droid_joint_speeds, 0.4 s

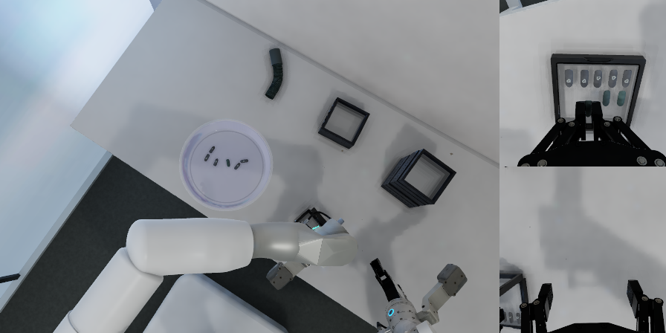R joints 52 54 -54 -105 143 27 -73, 469 -225 98, 36 12 -93, -30 -92 -24, 72. L joints -97 -5 123 -57 3 -43 -57, 452 -45 38, 0 0 -100, 25 97 0, 6. Camera 397 95 1158, 11 7 -99, 53 -85 0

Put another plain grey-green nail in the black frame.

[0.00, 0.00, 0.00, 0.00, 0.00, 0.00, 0.00, 0.00, 0.12, 0.03, -0.19, 0.05, 0.20, -0.10, -0.07, 0.96]
